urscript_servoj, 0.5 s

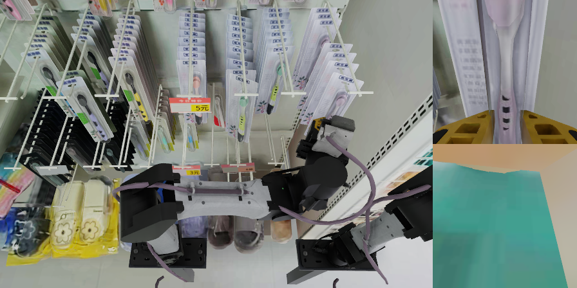R joints -65 91 94 -60 -47 -47, 270 -508 789, 83 -1 -56, -3 -100 -2, 94. L joints -80 88 61 26 -60 0, 216 -148 813, 94 -33 0, -33 -94 -1, 18. Camera -151 80 1371, 49 2 -87, 1 -100 -2
servoj([-1.1266, 1.5832, 1.6393, -1.0504, -0.8279, -0.8274]) # right
rq_move(0) # right
servoj([-1.3947, 1.5276, 1.0563, 0.4571, -1.0534, -0.0082]) # left
rq_move(206) # left

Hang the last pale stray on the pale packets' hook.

servoj([-1.3425, 1.5241, 1.0524, 0.4480, -0.9599, 0.0002]) # left
rq_move(255) # left
